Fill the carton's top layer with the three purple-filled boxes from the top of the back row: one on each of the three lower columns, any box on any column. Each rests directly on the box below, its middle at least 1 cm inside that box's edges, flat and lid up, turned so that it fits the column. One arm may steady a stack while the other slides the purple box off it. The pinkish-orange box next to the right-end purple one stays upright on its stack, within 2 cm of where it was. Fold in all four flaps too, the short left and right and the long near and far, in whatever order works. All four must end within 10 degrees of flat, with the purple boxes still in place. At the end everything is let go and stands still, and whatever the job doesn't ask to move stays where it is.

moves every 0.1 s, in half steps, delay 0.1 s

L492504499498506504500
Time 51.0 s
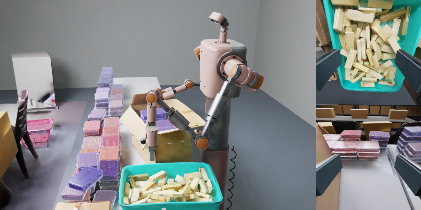C520 R487689800407535489489500599078e637665830 L491690592499600498493502600078e552670590

L482508498495512508500
L462514496488528517500
L446522494481542524500
L438528493477550530500
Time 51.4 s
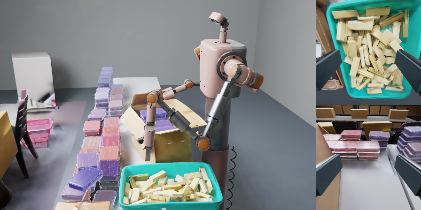C520 R487689800407535489489500599078e637665830 L484692591488599492513510599078e555670585

L436528493477552530500
L438528493477550530500
L436526493479550530500
L438528493479552528500
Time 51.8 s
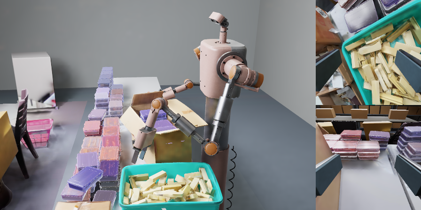C520 R487689800407535489489500599078e637665830 L470697591462592486545531584078e564671574

L438528493477552530500
L438528493477550530495
L438528493479550530495
L439528491479552528500
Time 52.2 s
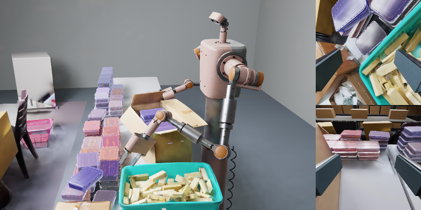C520 R487689800407535489489500599078e637665830 L456701590439579492563555555075e573668563

L439530491479552528500
L439528491479550530500
L441530492479550528500
L440530494479552528500
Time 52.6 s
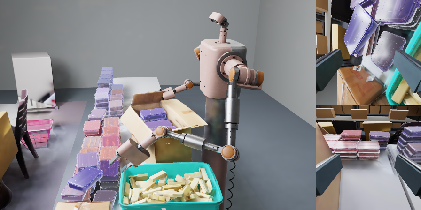C520 R487689800407535489489500599078e637665830 L443707589423564508564574519074e576662553

L439526491479552530500
L441526490479548528500
L443526492481546526500
L458518494486534519500
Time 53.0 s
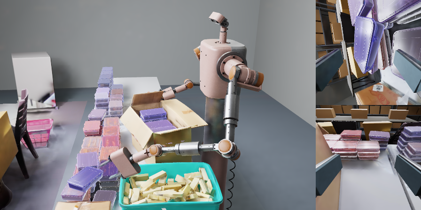C520 R487689800407535489489500599078e637665830 L431711589418550529548587485074e569651545

L473510491491520511500
L488506501495510506500
L498504502
L502502504
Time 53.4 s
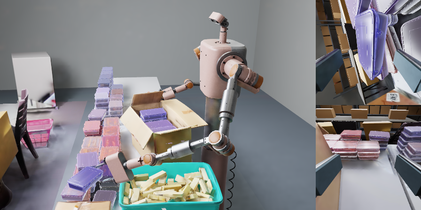C520 R487689800407535489489500599078e637665830 L427712587419547534542588478074e560642543

L502500504
L502500504
L502500504
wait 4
L484512498498500496500
L468526495497500492500
L454532495495500491500
L446534498495502493500
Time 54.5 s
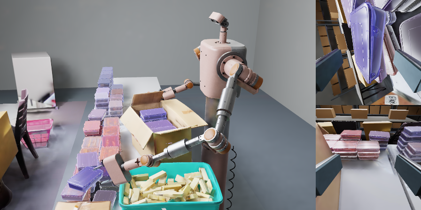C520 R487689800407535489489500599078e637665830 L422717587421551533546586477074e553640546

L451530507
L458528514492504499500
L464524516
L466522516
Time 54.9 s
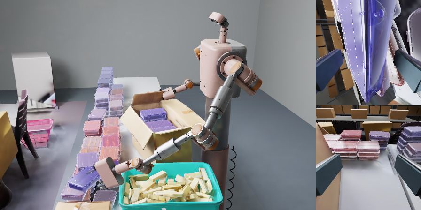C520 R487689800407535489489500599078e637665830 L413723588422553532548584475074e543640555

L481512508
L494504503
hold
hold
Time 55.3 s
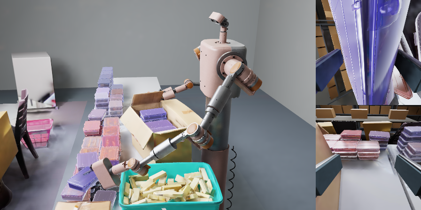C520 R487689800407535489489500599078e637665830 L411725590422554532548584475074e540641559

hold
hold
L500496500500500500482
L498492502500500500482
L496484504500500500475
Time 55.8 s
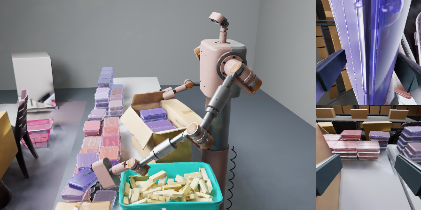C520 R487689800407535489489500599078e637665830 L411724590422553533547585475059e540641559

L496478502500500500480
L494468501500500502468
L494462503500500502472
L491458505500500500474
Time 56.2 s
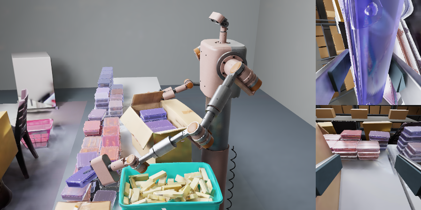C520 R487689800407535489489500599078e637665830 L409718591422553533547585476043e540638556

L492456503498502500478
L494448501498502502480
L498440500498500502480
L504436496498502502480
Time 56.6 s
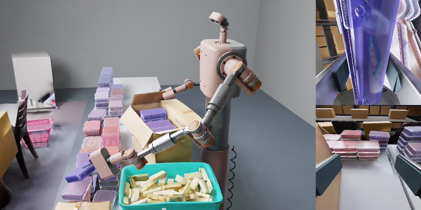C520 R487689800407535489489500599078e637665830 L409708592422553533548585477041e541633552

L509436493
L507462493
L502486496
hold
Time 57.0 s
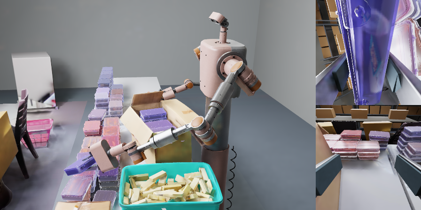C520 R487689800407535489489500599078e637665830 L410700590422553533547585475041e543629547

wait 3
L507494513
L512488523
L528474557498504500490
L535470570
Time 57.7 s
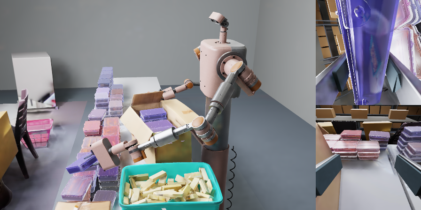C520 R487689800407535489489500599078e637665830 L413698596422553533549585479040e543628546

L530470561494508503490
L540460579494508503490
L550452598494508503490
L560442617491508505490
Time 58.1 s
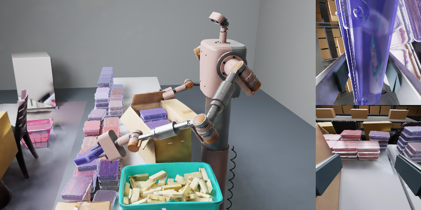C520 R487689800407535489489500599078e637665830 L420693610424554536549584477040e545628545

L564430632491508505490e530580519
L562418633493506507490e529598533
L557420627499504508490
L554440612500506504490
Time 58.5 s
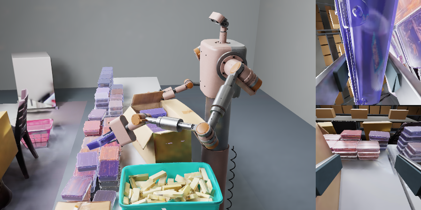C520 R487689800407535489489500599078e637665830 L433681634425555538547584472039e547637549

L553448606500508502490
L550452600500508502490e489546551
L546454595500508500490e486546557
L545456589502508498490
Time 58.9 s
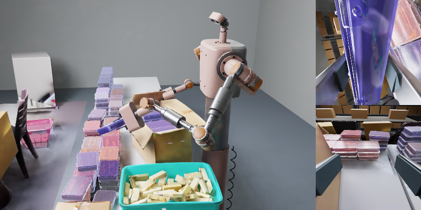C520 R487689800407535489489500599078e637665830 L443672654427555541546583468039e545645557

L542456581500508500490
L540456577500510500490
L540456575500512500490
L553438588498522500490e463494544
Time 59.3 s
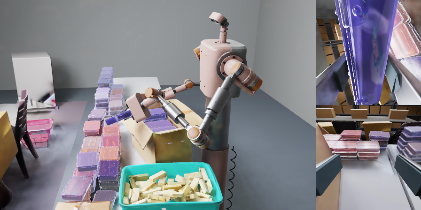C520 R487689800407535489489500599078e637665830 L451664669430556545544583465039e539646566

L566420602496532498490e453478547
L577426593498542496490
L581442575496548496490
L578478561496538496490
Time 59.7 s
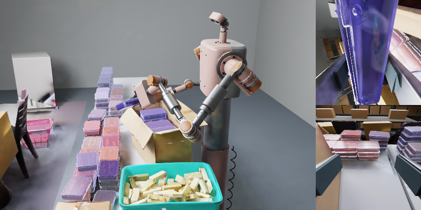C520 R487689800407535489489500599078e637665830 L467651687447559561533581451039e532643573

L574502558498526498490e497516526
L584528563498522498490e510546541
L593538572500520496490
L595548574500518498490
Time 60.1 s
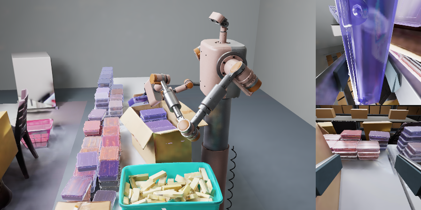C520 R487689800407535489489500599078e637665830 L483654699459561568526579445039e532646578

L595552572498518498490
L576564560498514498490e542574557
L555572548500510498490e559586553
L533582532
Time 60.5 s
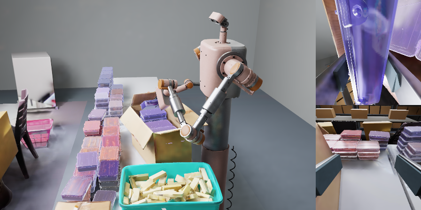C520 R487689800407535489489500599078e637665830 L498667712467562571521578442039e538657586

L516588520
L507570509e557552516
L504550504e554548522
L502534504
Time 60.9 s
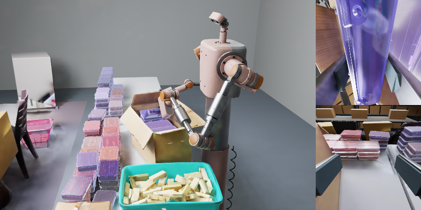C520 R487689800407535489489500599078e637665830 L500682714468562572521578442039e548668590

L500534504
L497524510e528524523
L495514513e527524533
L494512515500498500514
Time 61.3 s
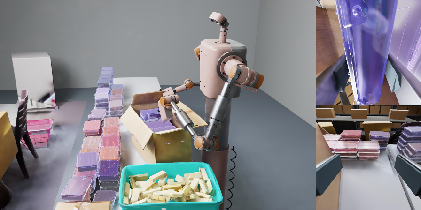C520 R487689800407535489489500599078e637665830 L500687716468562572521578442039e553672593

L495514513500500500508
L497518512500500500518
L497520510500500500514e522516520
L499518506500500500518e526518519
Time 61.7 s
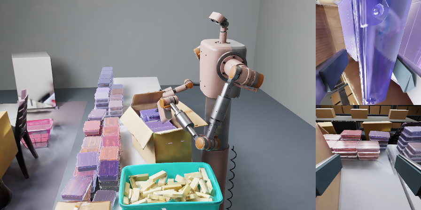C520 R487689800407535489489500599078e637665830 L498689718467562572520579442064e556674596

L500514502502498498513
L505506487
L511500473
L513498469
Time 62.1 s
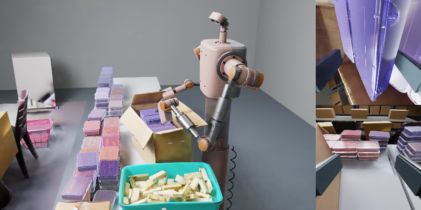C520 R487689800407535489489500599078e637665830 L499690716466561572521579443076e560676596

L513498469e522508482
L508500483e517506494
L503502494
hold
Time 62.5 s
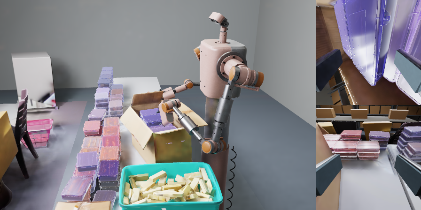C520 R487689800407535489489500599078e636665831 L500690712466561572521579443076e562677593

hold
R495494491502492496493 L505490490
R488488481505484494493 L508482481
R476472463511468489480 L508444479
R466462446518454484482 L508410483
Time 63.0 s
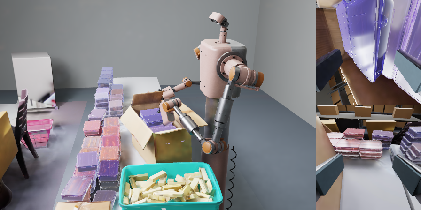C520 R485688795411541480477498597061e625665842 L502686709467562571522578442076e561676592

R460454441520448484476 L483402474507490495500
R458450443520448484481 L462410464513480489500
R460452443520448484475 L434436439520466482500
R458452443520448482480 L418456421527456475500e510496465
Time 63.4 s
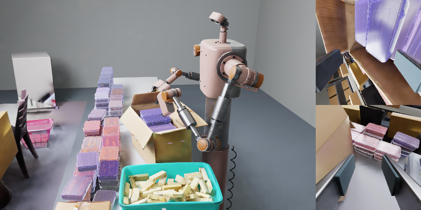C520 R478679782430555456442491581027e592663863 L495668702462558572535581454076e557674591

R456452445518448482479 L409474410529452471495e518498462
R456450443516448482484 L409484408529452473495
R452446437516446482491 L409500410527452473495
R451442430518442480500 L413512414527454473500
